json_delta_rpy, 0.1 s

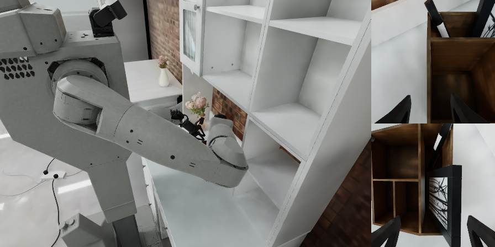R 580 -25 188, 23 28 -93, 82 -57 3, 75. L 569 150 118, 65 -44 -61, -56 -83 0, 44. Camera 76 -779 940, 31 77 -56, 93 -37 0

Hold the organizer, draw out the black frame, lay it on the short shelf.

{"right": {"position": {"x": 2.1, "y": -2.9, "z": -1.1}, "rotation": {"roll": -0.3, "pitch": 0.1, "yaw": 0.1}, "grip": 0.85}, "left": {"grip": 0.50}}
